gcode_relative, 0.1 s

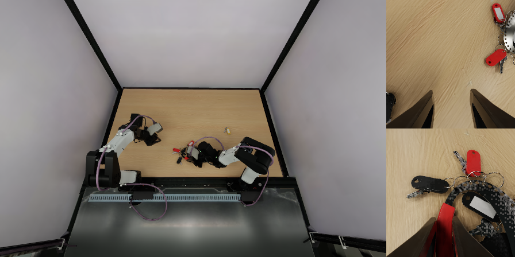R 153 13 15, 16 75 -64, 97 -23 -2, 18. L 259 205 87, 25 -50 -83, -81 -58 10, 39. Camera -169 -7 950, 50 0 -87, 0 -100 0

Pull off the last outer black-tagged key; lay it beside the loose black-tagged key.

T1 G91 G1 X0.0 Y0.0 Z0.0 A0.0 B0.0 C0.0 S0.0
T2 G91 G1 X-9.0 Y-11.2 Z-0.4 A0.5 B1.0 C1.4 S39.0
